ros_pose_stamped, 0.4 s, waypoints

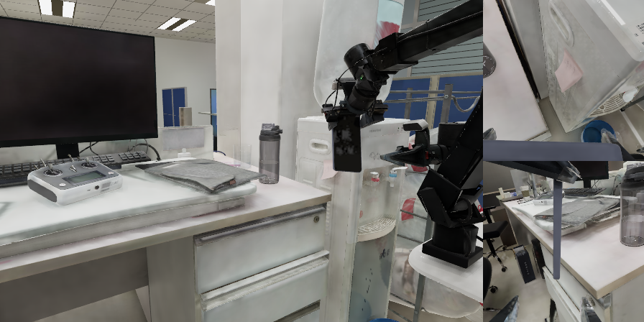R 245 89 121, 49 87 -3, 85 -49 -19, 47. L 326 183 202, 64 -38 -67, -48 -88 3, 78. Camera -187 859 278, 82 -54 -21, -55 -84 0
right_pose: {position: {x: 0.2454, y: 0.0892, z: 0.1206}, orientation: {x: -0.652, y: -0.303, z: -0.564, w: 0.406}}
right_gripper: {position: 0.0470}
left_pose: {position: {x: 0.3260, y: 0.1834, z: 0.2016}, orientation: {x: 0.886, y: -0.221, z: 0.391, w: 0.114}}
left_gripper: {position: 0.0779}

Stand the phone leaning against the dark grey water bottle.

right_pose: {position: {x: 0.2465, y: 0.0884, z: 0.1255}, orientation: {x: -0.648, y: -0.302, z: -0.568, w: 0.408}}
right_gripper: {position: 0.0484}
left_pose: {position: {x: 0.3623, y: 0.2166, z: 0.1879}, orientation: {x: 0.897, y: -0.163, z: 0.397, w: 0.104}}
left_gripper: {position: 0.0371}
